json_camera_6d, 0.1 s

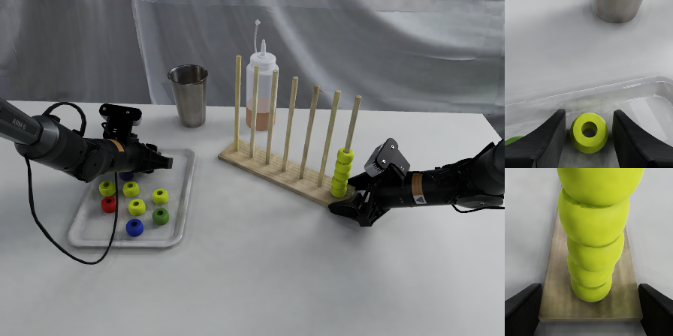R 174 51 698, -70 13 70, 54 -54 65, 71. L -215 -26 760, 19 -3 98, 97 17 -18, 37. Camera 513, 2 -74 -67
{"right": {"position": [0.174, 0.051, 0.698], "rotation": [-0.462, -0.831, -0.309, 0.541, -0.540, 0.645], "gripper": 0.071}, "left": {"position": [-0.215, -0.026, 0.760], "rotation": [0.165, -0.984, -0.067, 0.968, 0.174, -0.181], "gripper": 0.037}}

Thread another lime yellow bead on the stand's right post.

{"right": {"position": [0.174, 0.051, 0.698], "rotation": [-0.462, -0.831, -0.309, 0.541, -0.540, 0.645], "gripper": 0.063}, "left": {"position": [-0.215, -0.026, 0.760], "rotation": [0.165, -0.984, -0.067, 0.968, 0.174, -0.181], "gripper": 0.012}}
